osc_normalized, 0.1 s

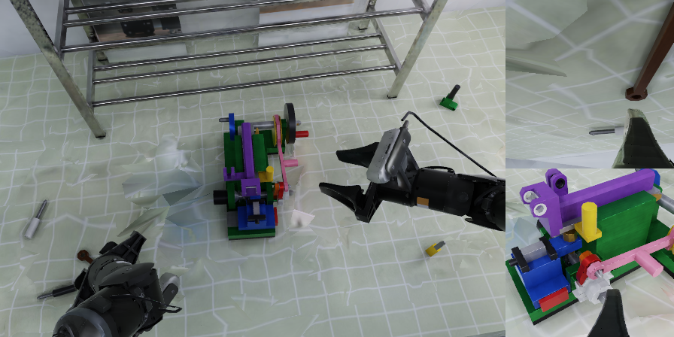R 367 -117 119, 54 72 -42, 81 -59 2, 60. L 283 283 54, 42 48 -77, -76 65 -1, 30. Camera 92 59 676, 47 -7 -88, -14 -99 0

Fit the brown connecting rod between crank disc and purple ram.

[0.000, 0.000, 0.000, 0.000, 0.000, 0.000, -0.19, 0.012, 0.015, -0.042, 0.000, 0.000, 0.000, 0.52]
